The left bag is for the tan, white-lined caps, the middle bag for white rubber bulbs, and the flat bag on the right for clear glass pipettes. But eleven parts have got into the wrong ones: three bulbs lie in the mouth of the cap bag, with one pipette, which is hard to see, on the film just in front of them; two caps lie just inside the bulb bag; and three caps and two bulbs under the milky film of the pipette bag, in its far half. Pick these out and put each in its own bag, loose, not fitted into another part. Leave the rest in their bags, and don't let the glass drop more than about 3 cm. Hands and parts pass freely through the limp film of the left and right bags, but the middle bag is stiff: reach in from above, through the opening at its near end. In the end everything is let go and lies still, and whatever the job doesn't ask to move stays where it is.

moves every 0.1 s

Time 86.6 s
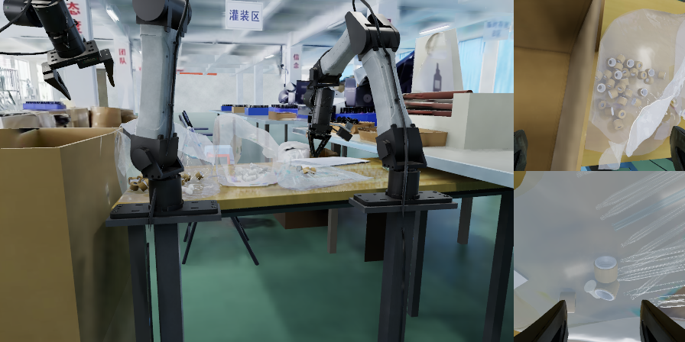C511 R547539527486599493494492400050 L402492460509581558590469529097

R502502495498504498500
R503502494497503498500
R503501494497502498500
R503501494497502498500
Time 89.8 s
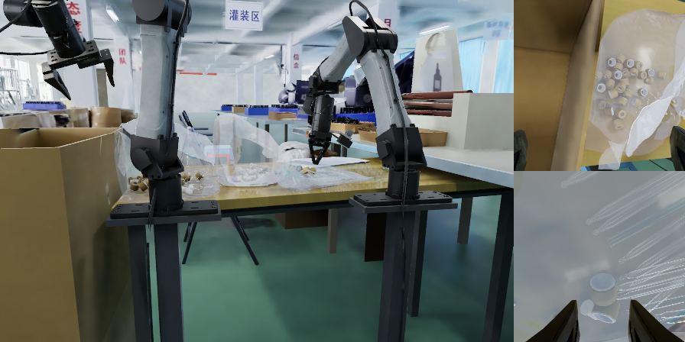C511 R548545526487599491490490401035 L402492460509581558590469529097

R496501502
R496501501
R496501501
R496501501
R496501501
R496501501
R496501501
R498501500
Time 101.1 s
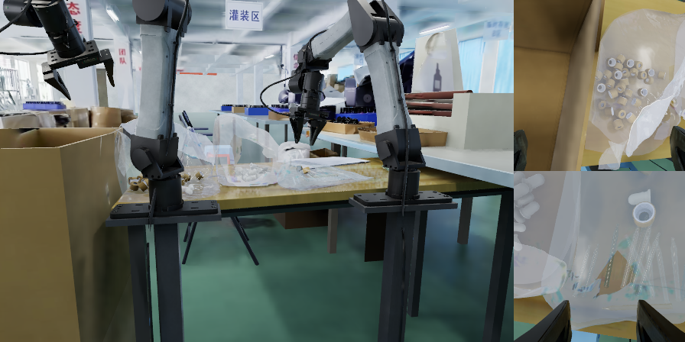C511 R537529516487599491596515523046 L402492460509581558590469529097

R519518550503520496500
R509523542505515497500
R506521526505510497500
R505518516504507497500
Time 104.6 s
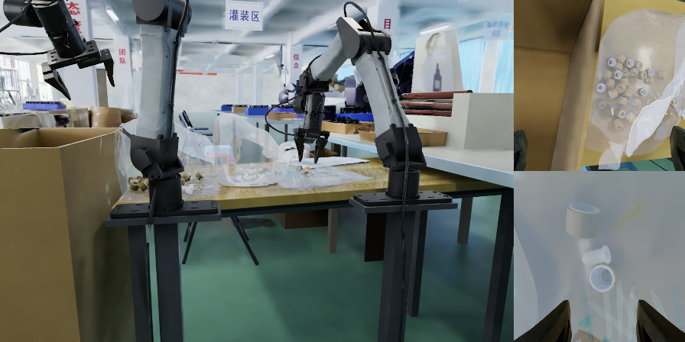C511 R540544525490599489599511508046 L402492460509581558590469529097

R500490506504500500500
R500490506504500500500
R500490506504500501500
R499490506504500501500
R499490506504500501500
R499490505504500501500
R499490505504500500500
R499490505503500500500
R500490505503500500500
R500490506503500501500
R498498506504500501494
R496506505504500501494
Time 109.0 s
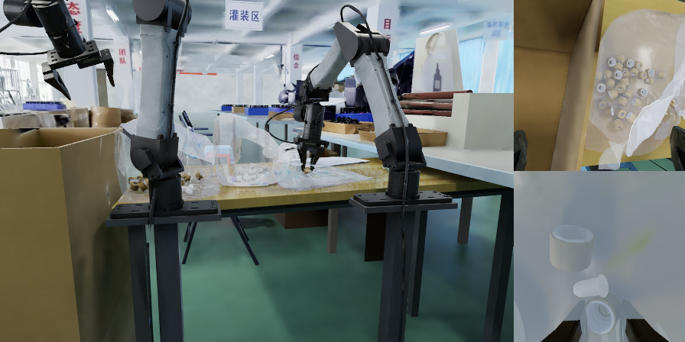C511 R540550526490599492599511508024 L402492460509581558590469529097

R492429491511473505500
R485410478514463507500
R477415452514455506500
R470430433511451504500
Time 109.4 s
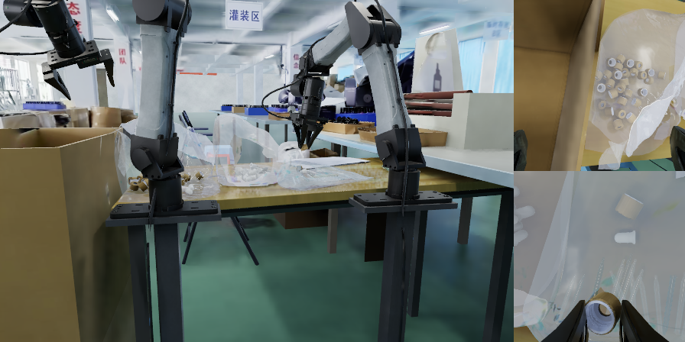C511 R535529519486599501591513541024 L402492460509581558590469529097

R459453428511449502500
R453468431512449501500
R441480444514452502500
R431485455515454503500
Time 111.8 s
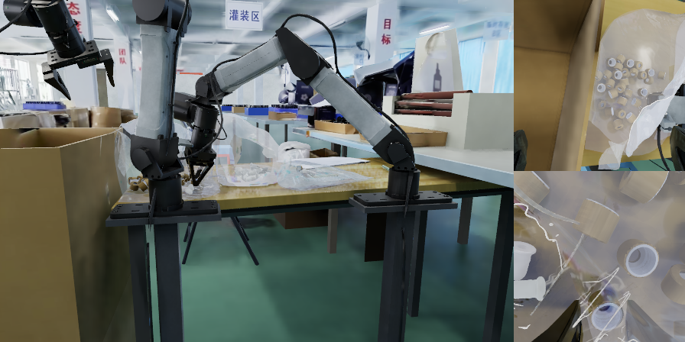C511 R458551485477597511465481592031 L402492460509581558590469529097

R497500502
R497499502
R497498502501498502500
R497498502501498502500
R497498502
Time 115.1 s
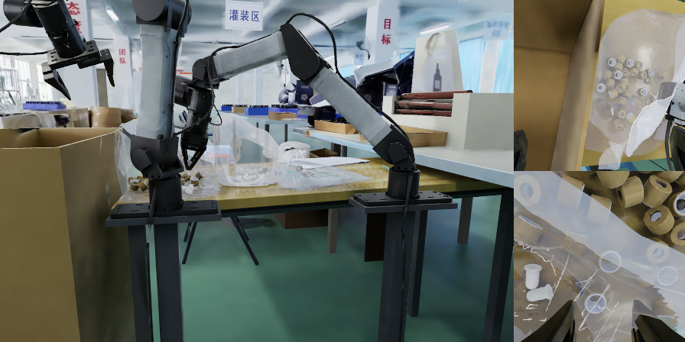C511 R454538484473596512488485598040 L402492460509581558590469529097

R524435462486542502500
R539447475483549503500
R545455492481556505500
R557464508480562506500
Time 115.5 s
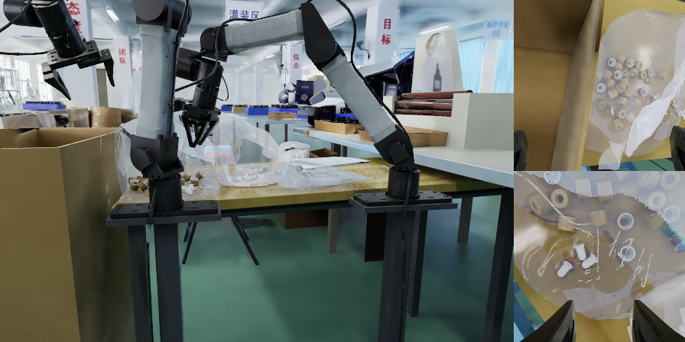C511 R463524477476597509531499595040 L402492460509581558590469529097

R562467519480565508500
R569470530481564508500
R569470536483561509500
R569475536483559509500
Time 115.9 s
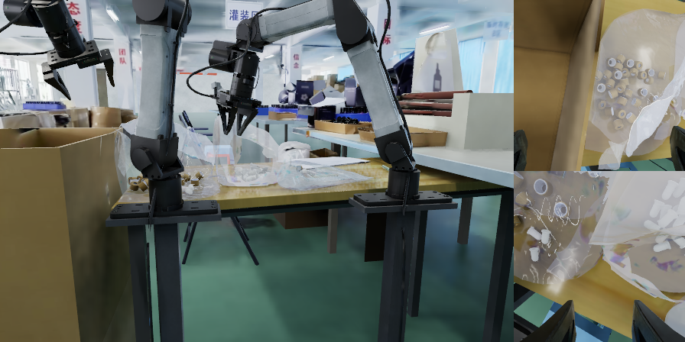C511 R487518487479597507581514557040 L402492460509581558590469529097

R571480534483558507500
R567486534482559506500
R563490534482560506500
R558501535480561504500
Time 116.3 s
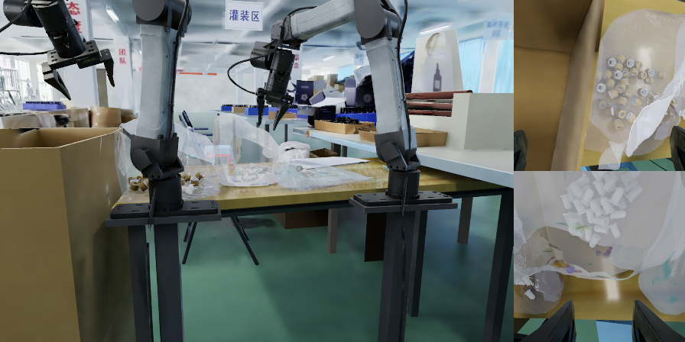C511 R510515502477597504597523498040 L402492460509581558590469529097

R554510535478561502500
R546509540480561504500
R540509544481560505500
R533514548482561505500
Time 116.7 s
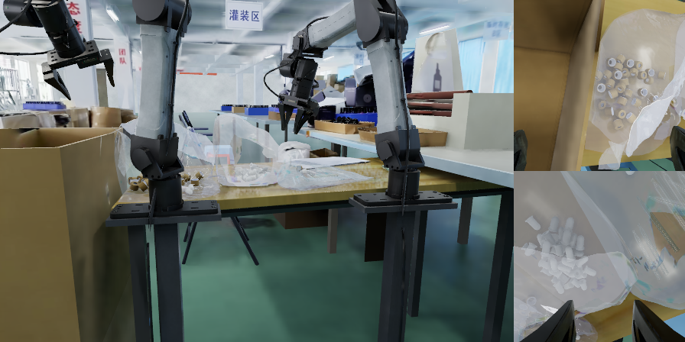C511 R527520516476597501576519438040 L402492460509581558590469529097

R528516552483561505500
R523521551483559505500
R519526550484557504500
R514530541487547503500
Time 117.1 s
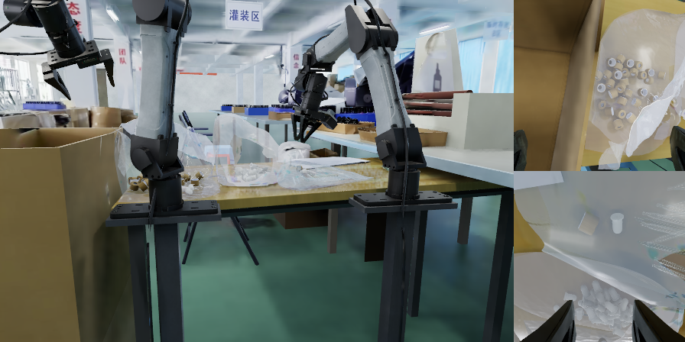C511 R536529532474597499530507405040 L402492460509581558590469529097

R509532534489538502500
R506530517492527501500
R503527507493519501500
R501516501496512500500
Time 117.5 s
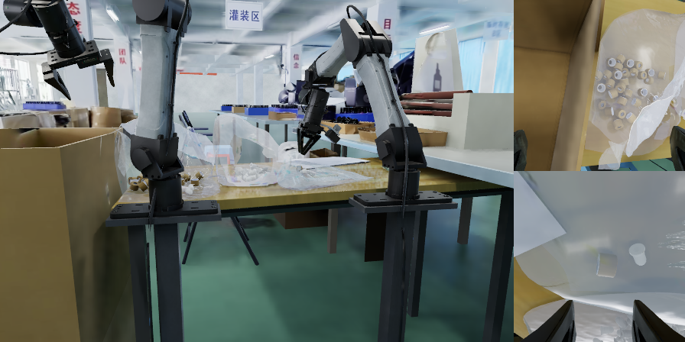C511 R538539537473596498505499400040 L402492460509581558590469529097

R501509499497507499500
R501505499497505499500
R502504498498504499500
R502504497497503499500
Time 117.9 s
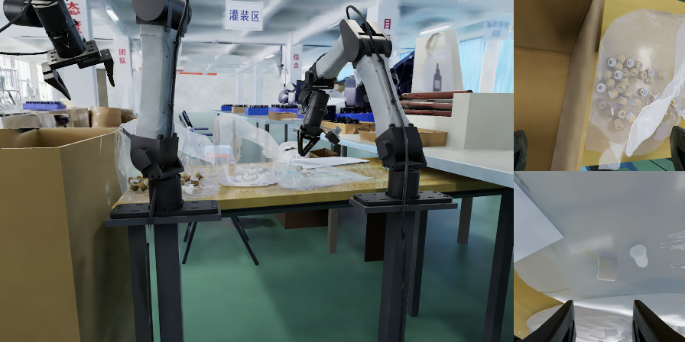C511 R538540538473596498501499400040 L402492460509581558590469529097

R503504497497503499500
R503503497497502499500
R503503497497502499500
R502503497497502499500
R502503497497502499500
R502503497497502499500
R502503497497502499500
R503503497497502499500
R502503497498502499500
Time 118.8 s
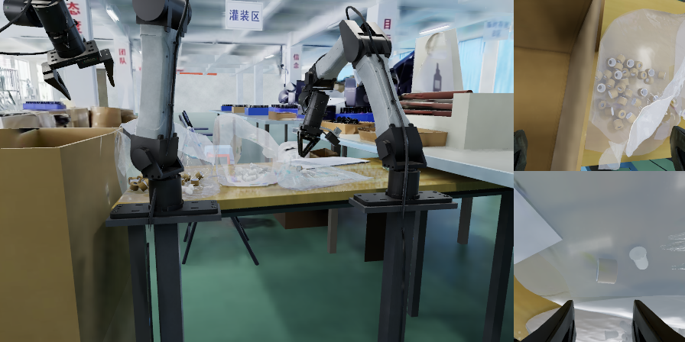C511 R538541538473596498501498400040 L402492460509581558590469529097

R502501498
R501500498
R502500499
R502500498
R502500499
R501500498
R501500498
R501500498
R502500499
R502500499
R502500499
R501500498
hold
R498507498499501499492
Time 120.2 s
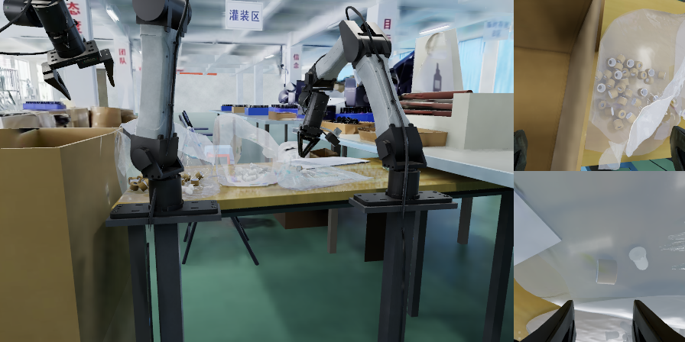C511 R538541538473596498500498400039 L402492460509581558590469529097

R496513498499501499493
R495516498
R494517498
R494512499
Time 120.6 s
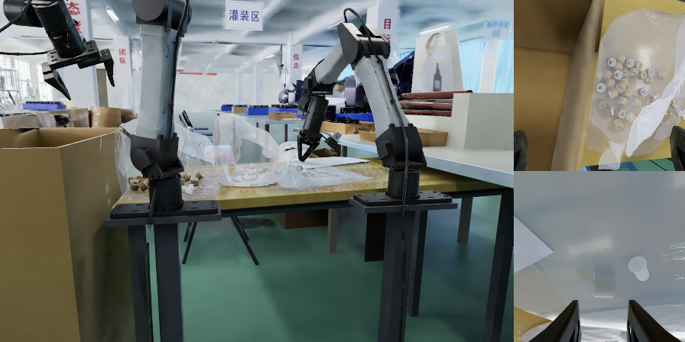C511 R538545537473596497499496400033 L402492460509581558590469529097

R495506500
R496503500
R497502499
R497502498
R497502498
R497502498
R497502498
R497502498
R497502498
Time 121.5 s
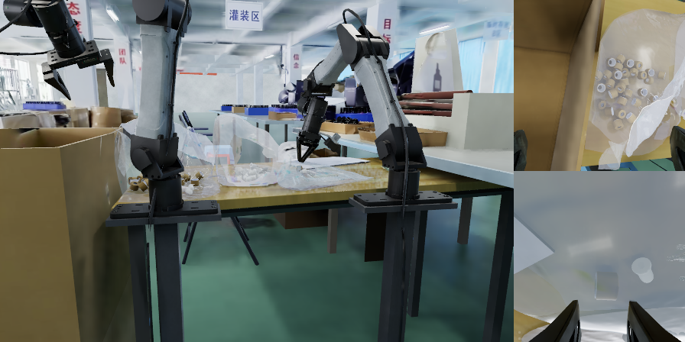C511 R537545537473596497499497400033 L402492460509581558590469529097

R498502498
R499502499
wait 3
R499504500
R497508500
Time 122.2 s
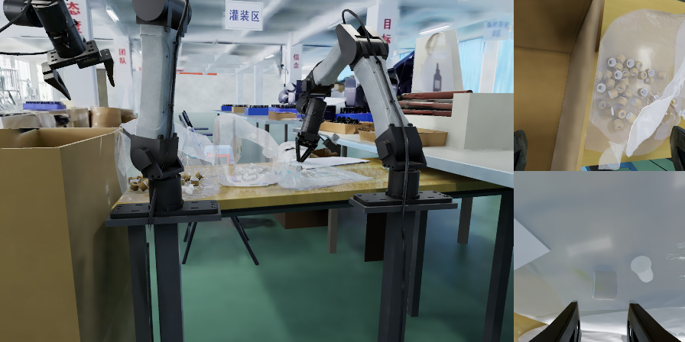C511 R537546537473596497499496400033 L402492460509581558590469529097

R496512500
R496515499
R497515499
R498514500
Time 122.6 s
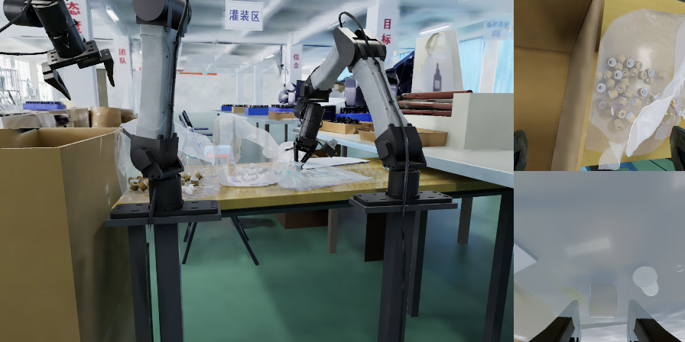C511 R535551536473596496499495400033 L402492460509581558590469529097

R499509502
R500505502
R500502502
hold
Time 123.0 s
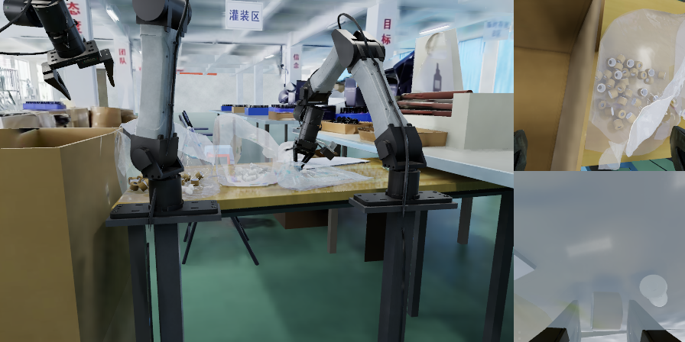C511 R535552537473596497499496400033 L402492460509581558590469529097

hold
hold
R501500499500500500478
R501500499500500500478
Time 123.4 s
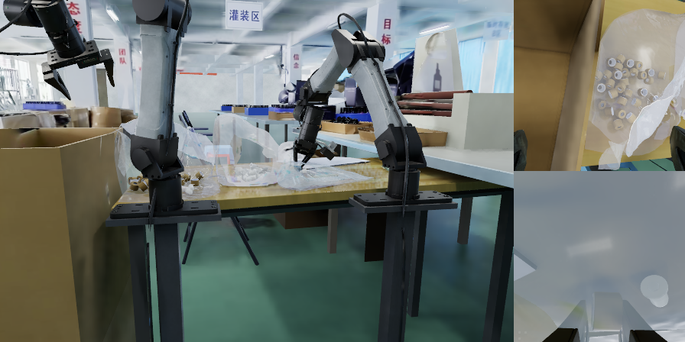C511 R535552537473596497499496400020 L402492460509581558590469529097

R501500499500500500488
R501499500500500500495
hold
hold
R501499500500500500506
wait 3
R500480503505490500500
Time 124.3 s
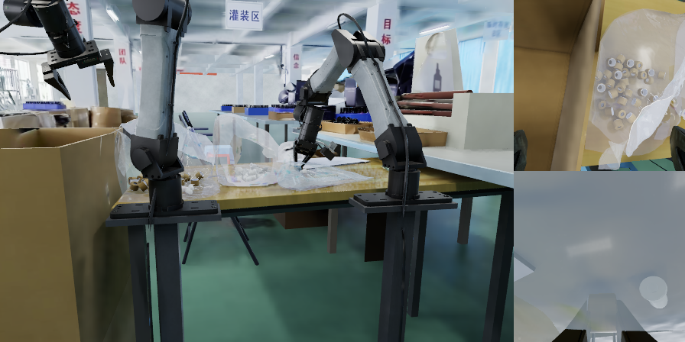C511 R535552537473596497500496400016 L402492460509581558590469529097

R499461506510481499500
R500442501515465498500
R500426497519452498500
R502426473519442498500
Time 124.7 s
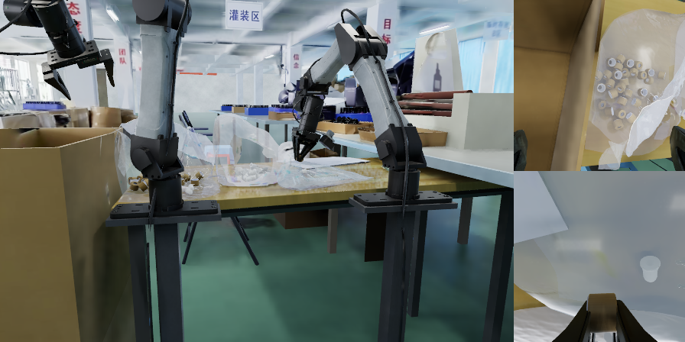C511 R535542537475597499529506404016 L402492460509581558590469529097

R505432453517436497500
R500447440516434495500
R494459438515433494500
R483470443516432495500
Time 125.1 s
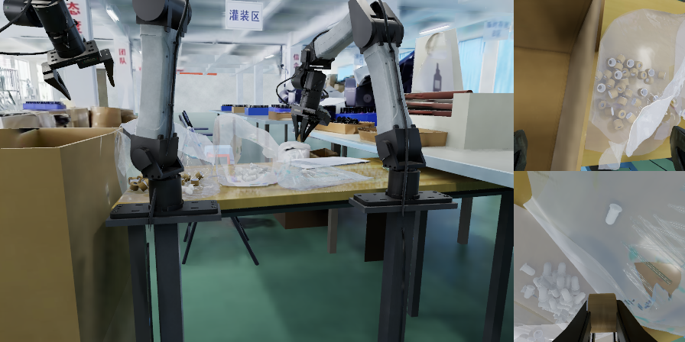C511 R533526521479598499579516441016 L402492460509581558590469529097

R477474449517432496500
R470478451517433496500
R465479452517434497500
R454479453518434498500
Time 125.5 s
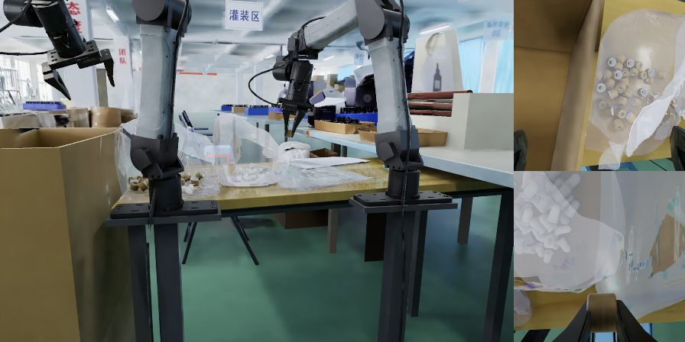C511 R521521504483599500598517505016 L402492460509581558590469529097

R446478455519435499500
R440484455517436498500
R436488456516437498500
R437494462515437498500
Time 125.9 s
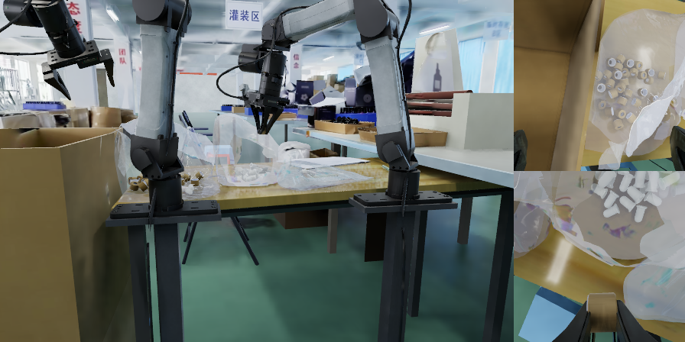C511 R501518487484599503574510567016 L402492460509581558590469529097

R440502465514438497500
R446505473514438496500
R448504478514437497500
R450508485513436497500
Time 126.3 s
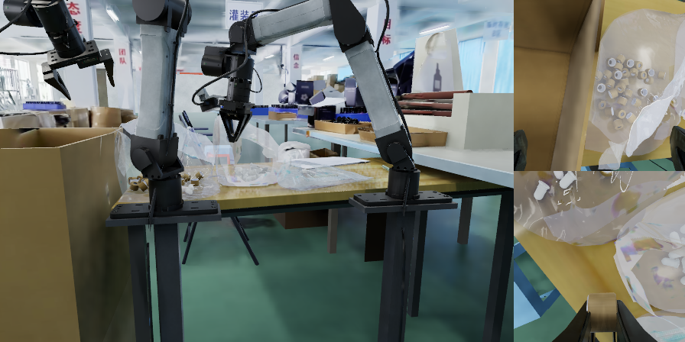C511 R483522476487599505521498598016 L402492460509581558590469529097

R451513490512435497500
R451524502512436497500
R450532513512438498500
R460536519509451499500
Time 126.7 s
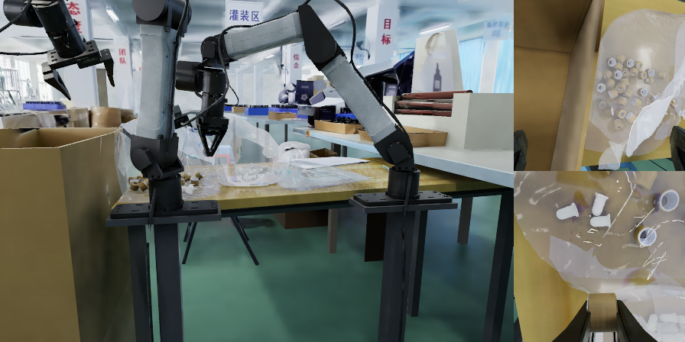C511 R468533476488599506463490592016 L402492460509581558590469529097

R468535521507462501500
R483536515504475501500
R490536510502482501500
R494531507501489502500
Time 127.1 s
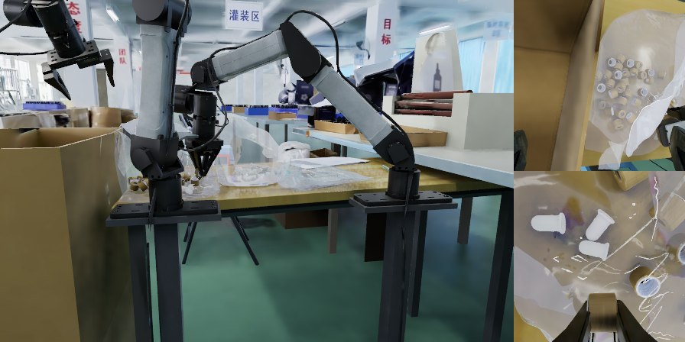C511 R464544478489599507441488580016 L402492460509581558590469529097

R496528506500493501500
R494518504500496502500
R493507502499497503500
R494502502499498503514
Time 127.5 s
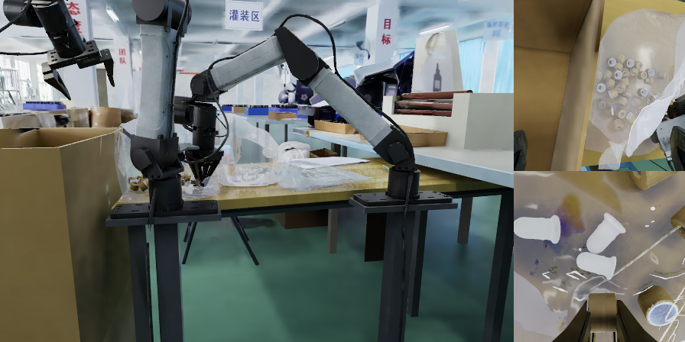C511 R464551479490599507437488577018 L402492460509581558590469529097

R496501501499498502513
R497501501499498502508
R498501501
R498501501
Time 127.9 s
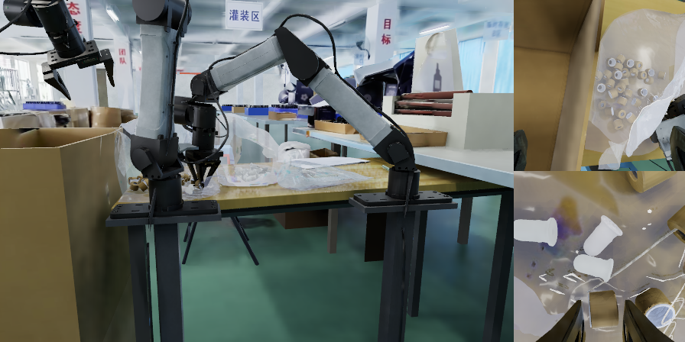C511 R464552479489599507437488576028 L402492460509581558590469529097

R498500501
R498500501
R498500501
R498500501
R498500501
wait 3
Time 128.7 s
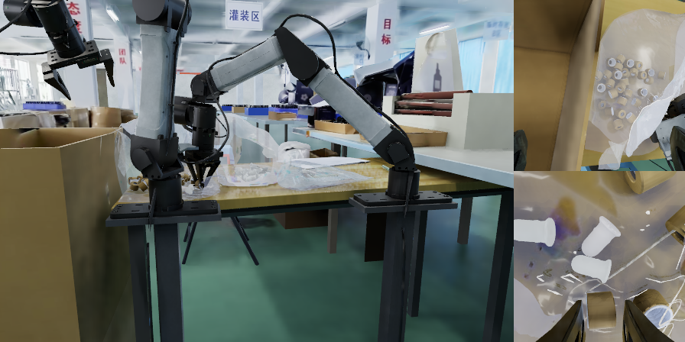C511 R463552479488599507436487576028 L402492460509581558590469529097

hold
hold
hold
hold
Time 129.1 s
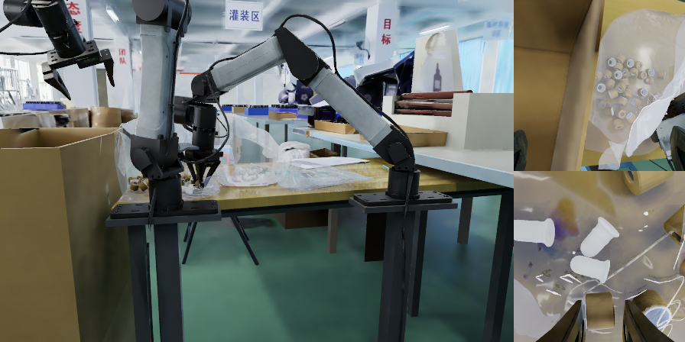C511 R463552479487599506436488576028 L402492460509581558590469529097

hold
hold
R498479497498510502500
R495459495497520504500
R505447483494534503510
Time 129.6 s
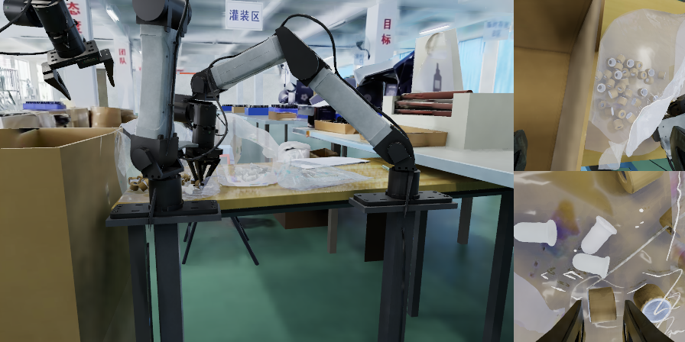C511 R463549479488599505443489581030 L402492460509581558590469529097

R515440474493544503510
R534446465491551503506
R544451458491555505500
R553459472491561506500
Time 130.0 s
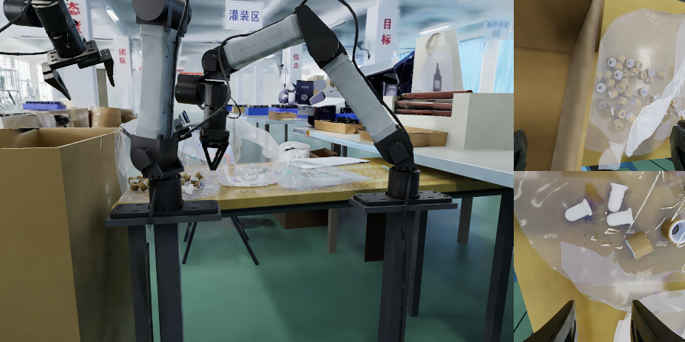C511 R475537470491600503485496599038 L402492460509581558590469529097

R553464491491566507500
R557468512492569507500
R563471523492570506500
R571473532492568504500
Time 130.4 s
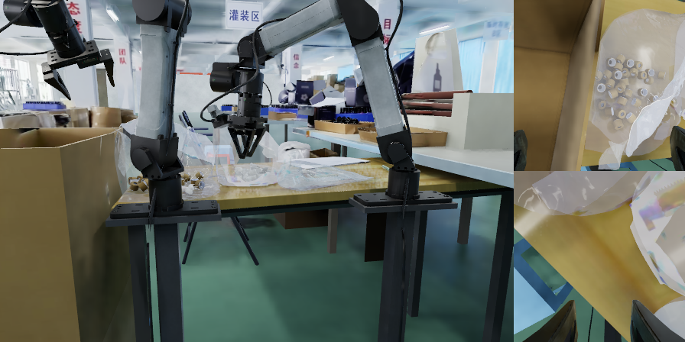C511 R496530472491600501548504588038 L402492460509581558590469529097

R573473534492564503500
R569476536492563502500
R566480536491564501500
R556486540491564500500
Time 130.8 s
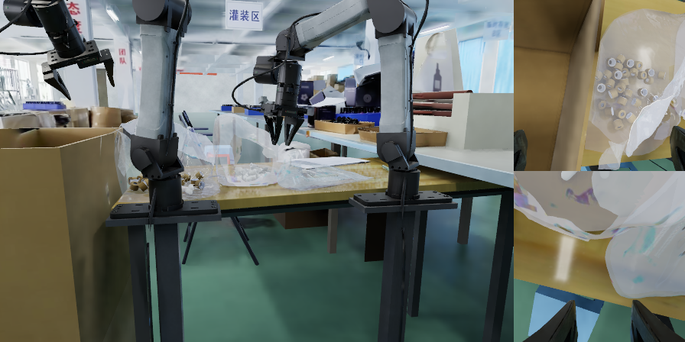C511 R518525486489599499591510539038 L402492460509581558590469529097

R549490544490564500500
R541495548491564499500
R536498551491564499500
R527504555491564499500
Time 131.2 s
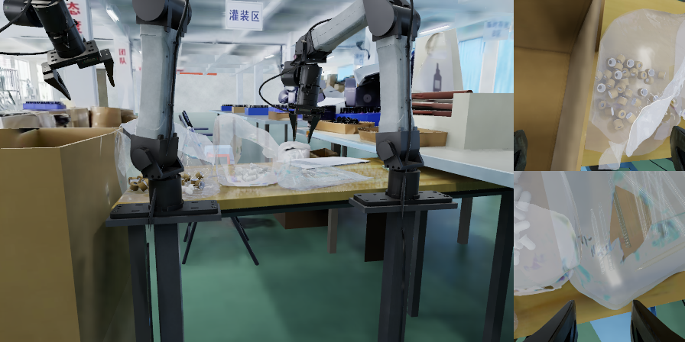C511 R533525503489599496596510474038 L402492460509581558590469529097

R522508557490565498500
R513512559491564498500
R507514561491562498500
R502520554494553498500
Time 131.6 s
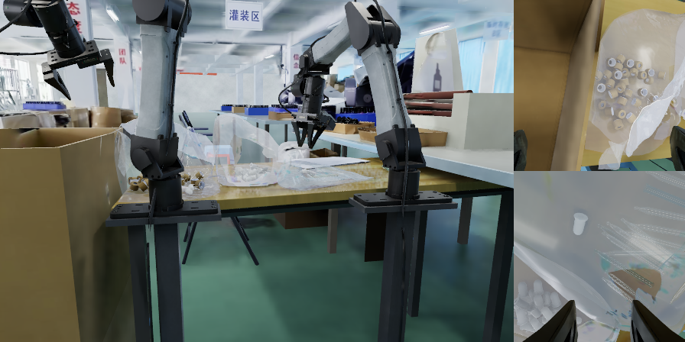C511 R538532522487599493564502423038 L402492460509581558590469529097

R499523548497543499500
R500525526497530498500
R502524511497521497500
R502513504499513497500
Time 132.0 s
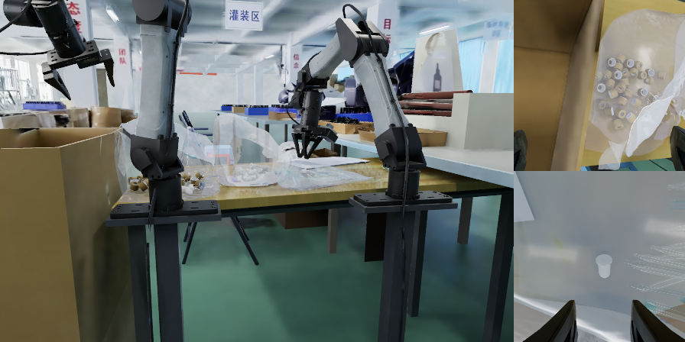C511 R538541530486599491539497408038 L402492460509581558590469529097

R502506502500508497500
R502502502501505497500
R503501502501504497500
R504501501500503497500
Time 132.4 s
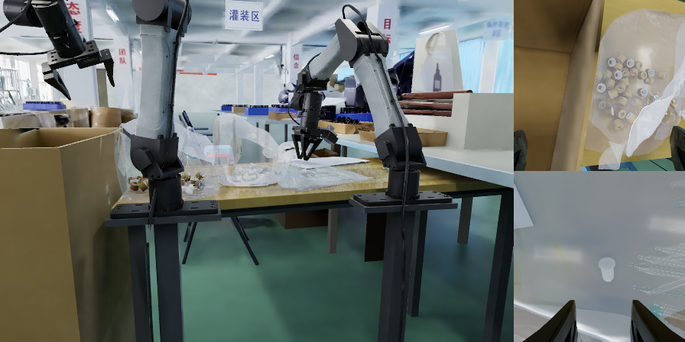C511 R538542531486599492536498407038 L402492460509581558590469529097

R504501500500503497500
R504501499500502497500
R504501499500502497500
R504501499500502497500
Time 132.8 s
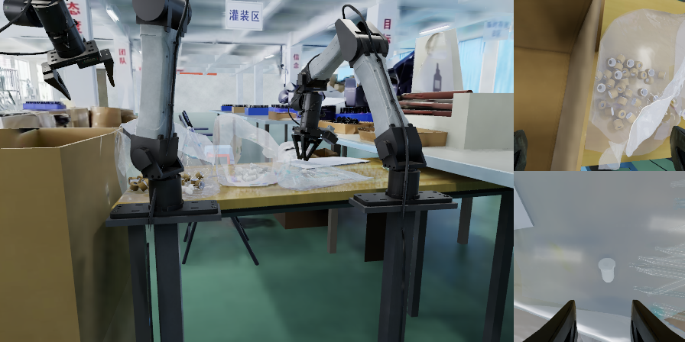C511 R538543531486599492535498406038 L402492460509581558590469529097

R504500500500502497500
R504500500500502497500
R504500500500502497500
R504500500500502497500
R504500500500502497500
R504500500500502497500
R504500500500501497500
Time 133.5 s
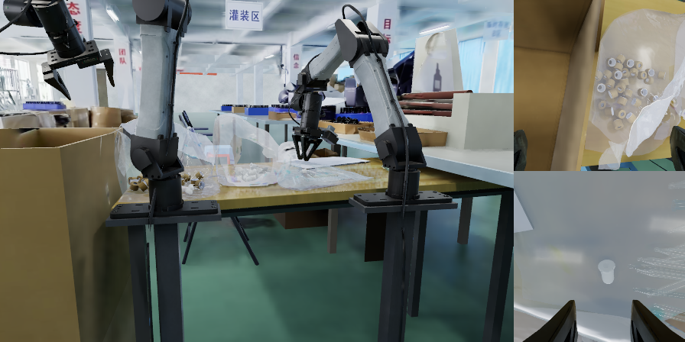C511 R538543531487599492534497406038 L402492460509581558590469529097

R503500499
R502500499
R502500499
R502499499
R502499499
R502500499
R502499499
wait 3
R502499499
